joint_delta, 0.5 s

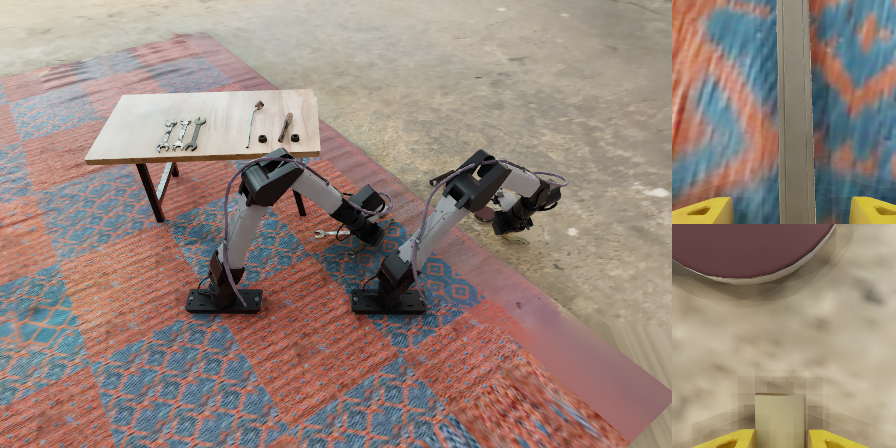R joints -61 132 100 -52 -21 -73, 274 -596 19, 38 9 -92, 22 -97 0, 16. L joints -61 118 68 -6 -11 -16, 256 -188 13, 43 -39 -82, -67 -74 0, 37. Camera -741 -84 990, 73 0 -68, 0 -100 0

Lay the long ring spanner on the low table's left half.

R500500500500500500498 L497505505490499499463
